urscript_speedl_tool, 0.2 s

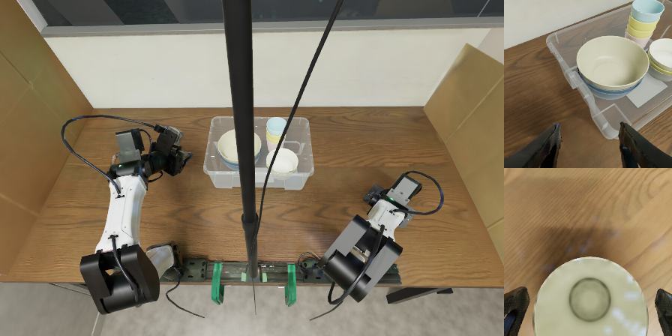R 440 793 387, 44 78 45, 71 0 -71, 93. L -227 642 501, 48 52 70, 83 -1 -56, 45. Camera 882, -2 83 56, 100 2 0

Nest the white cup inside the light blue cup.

speedl(in_tool([-0.009, -0.001, 0.018, -0.01, 0.08, -0.01]), a=5) # right
rq_move(1) # right
speedl(in_tool([0.000, 0.000, 0.000, 0.00, 0.00, 0.00]), a=5) # left
rq_move(131) # left
